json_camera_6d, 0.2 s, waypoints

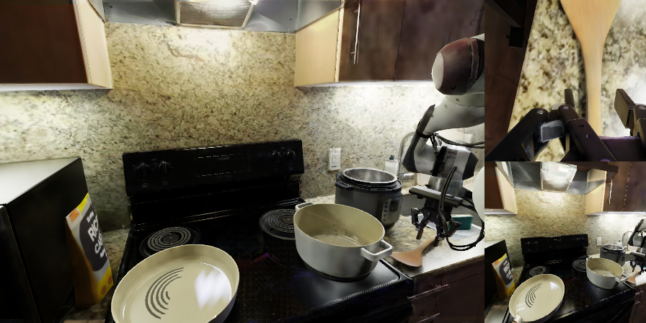R 647 274 830, -22 97 10, -50 -20 84, 46. Camera 534, -3 -97 -26
{"arm": {"position": [0.647, 0.274, 0.830], "rotation": [-0.836, -0.132, -0.533, -0.505, -0.197, 0.840], "gripper": 0.046}}

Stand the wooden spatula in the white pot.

{"arm": {"position": [0.649, 0.285, 0.836], "rotation": [-0.836, -0.102, -0.540, -0.512, -0.210, 0.833], "gripper": 0.046}}
